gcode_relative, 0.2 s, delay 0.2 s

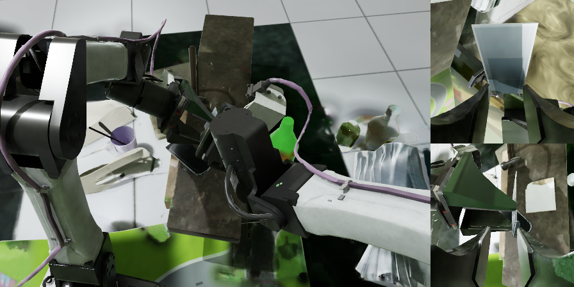R 273 87 144, 83 39 -39, 16 -85 -51, 33. L 302 103 121, 14 -84 -52, 50 -40 77, 40. Camera -120 0 701, 56 12 -82, 21 -98 0

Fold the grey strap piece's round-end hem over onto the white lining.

T1 G91 G1 X0.8 Y-0.5 Z0.2
T2 G91 G1 X-0.5 Y0.8 Z0.4 A-0.2 B0.4 C-0.2 S29.2
